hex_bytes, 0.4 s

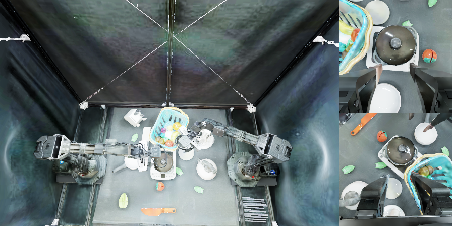R 84 1033 282, -50 78 -36, -67 -8 74, 42. L -70 1068 229, 48 88 2, 5 -1 -100, 43. Camera 1255, 2 90 43, 100 -2 0

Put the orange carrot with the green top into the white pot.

8008008008008008005AE7FA8007F580080080050E
